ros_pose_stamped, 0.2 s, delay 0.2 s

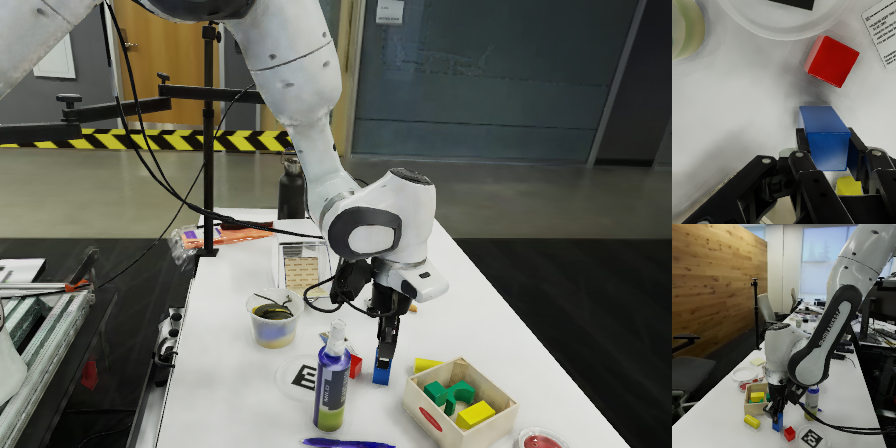R 591 130 54, 0 0 -100, 29 96 0, 31. Camera 354 -507 607, 18 90 -41, 98 -15 9
pose: {position: {x: 0.5913, y: 0.1297, z: 0.0542}, orientation: {x: 0.146, y: 0.989, z: 0.000, w: 0.001}}
gripper: {position: 0.0307}

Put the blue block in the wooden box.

pose: {position: {x: 0.5869, y: 0.1345, z: 0.1374}, orientation: {x: 0.146, y: 0.989, z: -0.001, w: 0.001}}
gripper: {position: 0.0000}
